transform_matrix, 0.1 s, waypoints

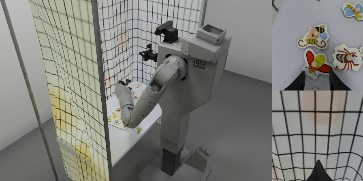R 508 -241 409, 100 2 -2, 2 -100 0, 0. L 541 -103 56, 15 -63 -76, -97 -24 1, 35. Camera -586 1283 1305, 49 -66 -56, -80 -60 0
right matrix: 0.023 0.024 0.999 0.508 0.002 -1.000 0.024 -0.241 1.000 0.001 -0.023 0.409; gripper: 0.000
left matrix: 0.194 -0.970 0.146 0.541 -0.739 -0.242 -0.629 -0.103 0.645 0.015 -0.764 0.056; gripper: 0.035

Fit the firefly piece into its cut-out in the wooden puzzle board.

right matrix: 0.021 0.022 1.000 0.507 -0.001 -1.000 0.022 -0.241 1.000 -0.002 -0.021 0.409
left matrix: 0.203 -0.967 0.152 0.547 -0.733 -0.253 -0.631 -0.108 0.649 0.017 -0.761 0.039
